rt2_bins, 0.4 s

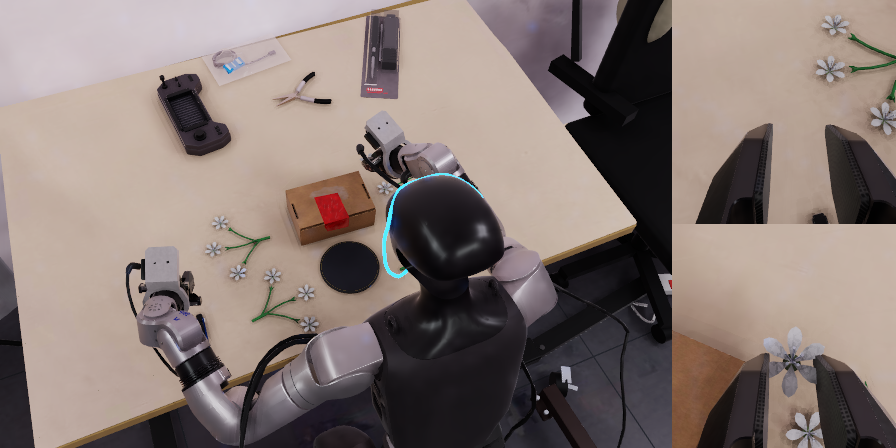R 435 -94 78, 69 27 -67, 36 -93 -1, 22. L 308 315 94, 77 -26 -58, -31 -95 1, 27. Camera -301 267 1070, 52 -20 -83, -36 -93 0

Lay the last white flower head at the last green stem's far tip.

0 139 107 105 127 128 119 219 128 128 128 128 128 128 172
